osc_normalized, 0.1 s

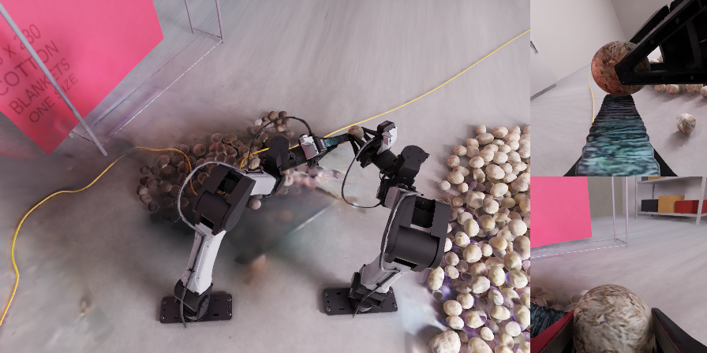R 419 -259 238, 85 52 4, 52 -85 -1, 44. L 418 -188 204, 30 -95 11, -87 -32 -37, 23. Camera -166 25 929, 55 0 -84, -4 -100 -2

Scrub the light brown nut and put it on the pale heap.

[-0.051, 0.128, 0.018, -0.001, -0.009, 0.034, 1.00, 0.007, -0.012, 0.000, 0.000, -0.005, -0.004, 1.00]
